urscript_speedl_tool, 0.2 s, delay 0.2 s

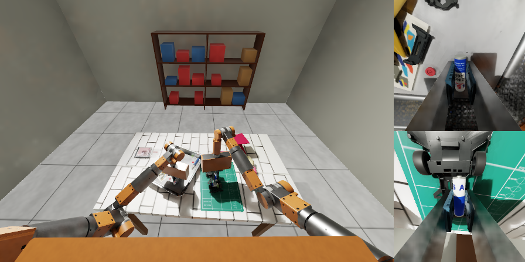R 107 711 408, 3 98 -20, 99 0 16, 13. L -122 738 406, 1 100 0, 94 -1 -33, 13. Base. Camera 753, 0 66 75, 100 0 0

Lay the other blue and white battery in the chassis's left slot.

speedl(in_tool([-0.001, -0.003, 0.017, 0.01, 0.00, 0.00]), a=5) # right
rq_move(234) # right
speedl(in_tool([0.000, 0.000, 0.000, 0.00, 0.00, 0.00]), a=5) # left
rq_move(235) # left
set_base([0.000, 0.000, 0.00])
